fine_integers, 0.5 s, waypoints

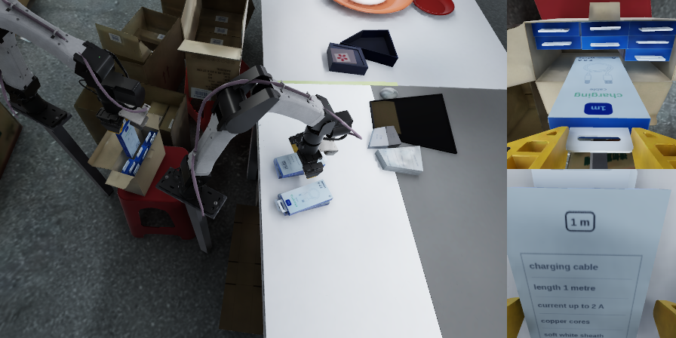R 264 -570 35, 1 -1 -100, -69 -73 0, 86. L 75 -5 68, -1 6 -100, -97 -23 -1, 40. Camera -275 -604 865, 46 17 -87, 47 -88 7
26428,-57018,3531,29169,-11597,127,8584,7455,-490,6827,-24313,19260,615,3972

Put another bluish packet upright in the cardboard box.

25818,-56187,3368,29312,-11535,-64,8696,7453,-496,6831,-24310,19268,615,3480
